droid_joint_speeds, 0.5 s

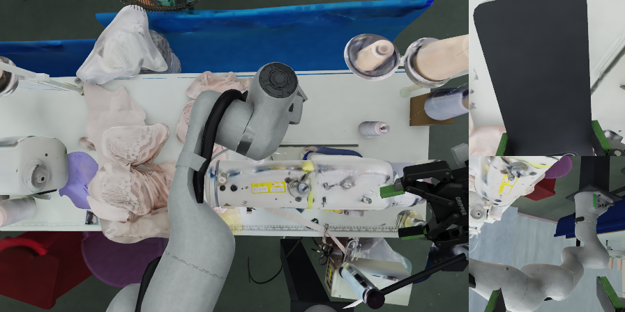R joints -4 17 -23 -89 47 58 32, 490 -260 421, -34 80 -49, -84 -49 -22, 88. L joints -23 56 -1 -58 3 104 30, 676 -29 95, -14 11 -98, -79 -60 5, 76. Camera 621 -20 909, -6 6 -100, -1 -100 -6

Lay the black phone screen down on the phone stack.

[-0.03, 0.03, -0.01, 0.05, -0.03, -0.02, -0.05, 0.00, -0.07, 0.11, 0.04, 0.11, 0.04, -0.07, -0.09, 0.60]
